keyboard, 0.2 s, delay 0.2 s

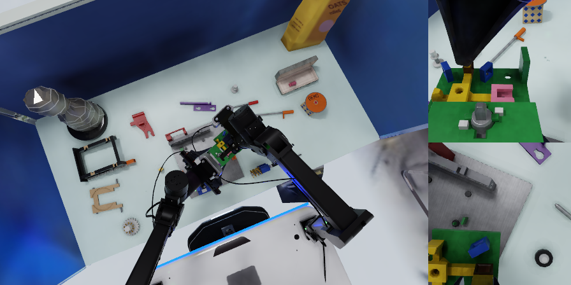R 53 793 140, -34 92 19, 71 12 69, 19. L 5 811 74, 65 41 64, 66 11 -74, 68. Camera 968, 0 99 15, 100 0 0

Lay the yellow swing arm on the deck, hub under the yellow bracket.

R> d4 r10 s2 x1 L> x41
